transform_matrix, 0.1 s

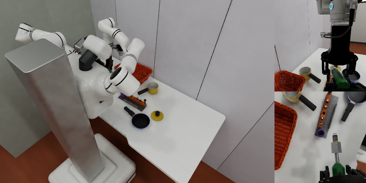R 232 115 263, -4 9 -100, -94 -35 0, 45. L 218 150 275, 33 -88 -34, -94 -35 1, 28. Camera -392 -618 1027, 55 43 -72, 62 -79 0
right matrix: 0.348 -0.937 -0.036 0.232 -0.933 -0.350 0.087 0.115 -0.094 0.004 -0.996 0.263; gripper: 0.045
left matrix: 0.128 -0.936 0.328 0.218 -0.320 -0.352 -0.880 0.150 0.939 0.008 -0.345 0.275; gripper: 0.028

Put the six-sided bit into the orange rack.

right matrix: 0.340 -0.939 -0.044 0.232 -0.931 -0.343 0.124 0.111 -0.132 -0.002 -0.991 0.292; gripper: 0.046
left matrix: 0.128 -0.936 0.328 0.218 -0.321 -0.352 -0.879 0.150 0.938 0.007 -0.345 0.275; gripper: 0.001
